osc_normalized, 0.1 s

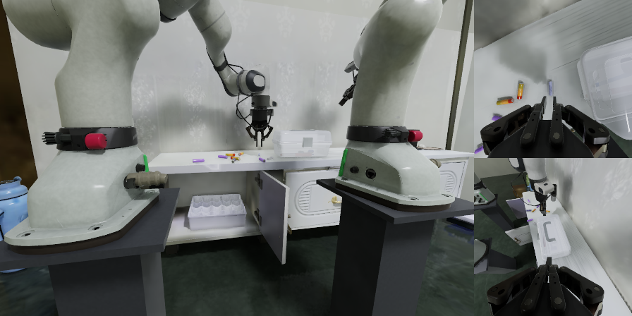R 427 -552 588, 19 59 -79, 95 -31 0, 0. L 496 -165 390, 2 -2 -100, -36 -93 1, 19. Camera -405 121 498, 96 -19 -19, -19 -98 0

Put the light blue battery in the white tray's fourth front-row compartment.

[0.000, 0.000, 0.000, 0.000, 0.000, 0.000, 1.00, 0.000, 0.000, 0.000, 0.006, -0.001, -0.001, 0.56]
